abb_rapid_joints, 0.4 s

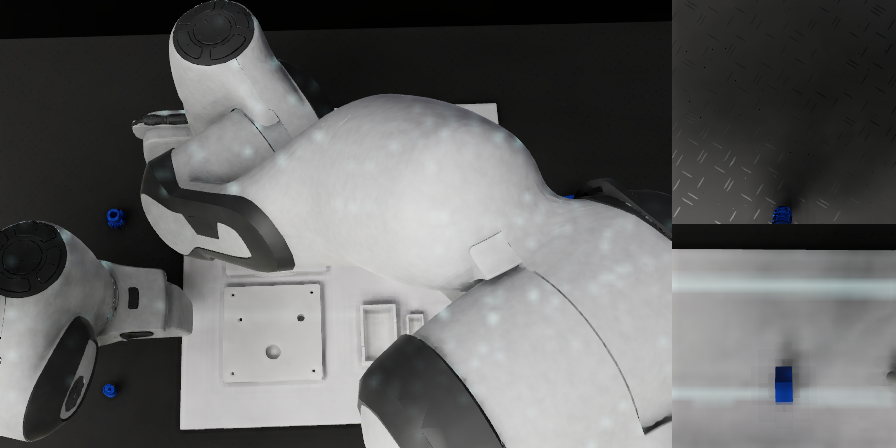R joints 23 35 6 -110 -6 145 79, 542 58 78, 0 0 -100, -1 -100 0, 30. L joints 4 17 -5 -158 16 175 28, 368 217 31, 0 0 -100, 0 -100 0, 11. Camera 147 -23 1006, 32 -2 -95, -6 -100 0
T_ROB_R: MoveAbsJ [23.5,34.5,6.1,-110.3,-5.8,144.8,78.8], vmax, fine, tool0;
T_ROB_R: g_MoveTo 30.1;
T_ROB_L: MoveAbsJ [4.3,17.4,-5.0,-158.3,16.5,175.1,28.0], vmax, fine, tool0;
T_ROB_L: g_MoveTo 10.9;

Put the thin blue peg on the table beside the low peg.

T_ROB_R: MoveAbsJ [23.2,37.7,5.8,-107.6,-6.0,145.3,78.2], vmax, fine, tool0;
T_ROB_R: g_MoveTo 29.6;
T_ROB_L: MoveAbsJ [4.4,17.1,-5.1,-158.5,16.4,175.0,28.1], vmax, fine, tool0;
T_ROB_L: g_MoveTo 30.2;
